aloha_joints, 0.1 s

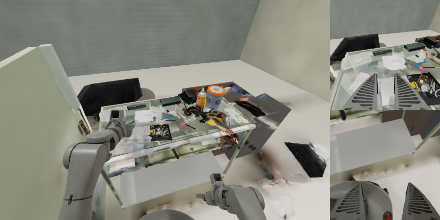R joints -75 0 0 -113 0 -69 0, 331 -226 -191, 33 0 -95, 0 -100 0, 119. L joints 63 0 1 -137 0 66 1, 581 222 133, 85 0 -53, 0 -100 0, 45. Base. Camera 52 24 655, 78 0 -63, 0 -100 1
[1.100, -0.001, 0.019, -2.395, -0.002, 1.156, 0.018, 0.38, -1.301, 0.007, -0.005, -1.965, -0.003, -1.203, -0.004, 0.99, 0.000, 0.000, 0.000]

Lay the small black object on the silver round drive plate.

[1.100, -0.002, 0.020, -2.395, -0.002, 1.156, 0.019, 0.39, -1.301, 0.007, -0.005, -1.965, -0.003, -1.203, -0.005, 0.99, 0.010, -0.003, -0.008]
